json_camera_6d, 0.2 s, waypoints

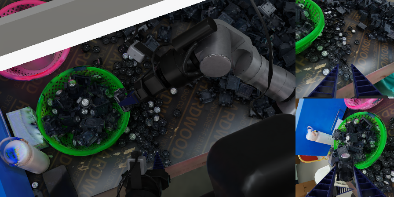R -57 1 1034, -75 35 56, 39 -44 80, 40. L 10 156 1125, 14 -64 75, 97 -4 -22, 31. Camera 1211, 0 -28 -96
{"right": {"position": [-0.057, 0.001, 1.034], "rotation": [-0.528, -0.826, -0.198, 0.394, -0.444, 0.805], "gripper": 0.040}, "left": {"position": [0.010, 0.156, 1.125], "rotation": [-0.174, -0.763, -0.622, 0.975, -0.043, -0.219], "gripper": 0.031}}

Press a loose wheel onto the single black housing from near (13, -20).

{"right": {"position": [-0.091, 0.009, 1.026], "rotation": [-0.550, -0.789, -0.272, 0.375, -0.525, 0.764], "gripper": 0.015}, "left": {"position": [-0.001, 0.182, 1.142], "rotation": [-0.124, -0.728, -0.674, 0.987, -0.017, -0.163], "gripper": 0.030}}
